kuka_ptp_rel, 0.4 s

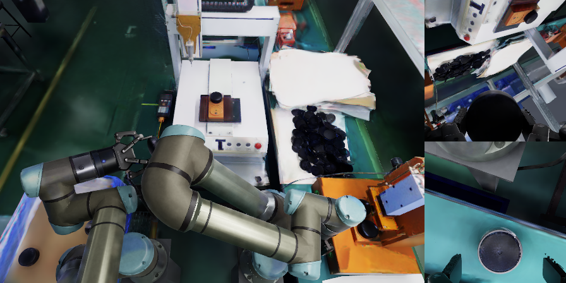R joints -13 -138 156 -108 -91 -30, 93 -391 59, 0 1 -100, 95 31 0, 88. L joints 102 -127 149 -163 -155 68, 275 156 367, 52 -81 -27, 79 33 51, 61. Camera -107 -27 993, 54 0 -84, 2 -100 1

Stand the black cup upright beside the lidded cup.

R: PTP_REL {A1 1.72, A2 0.25, A3 -0.74, A4 1.75, A5 0.67, A6 1.55}
L: GRIP(21.4)
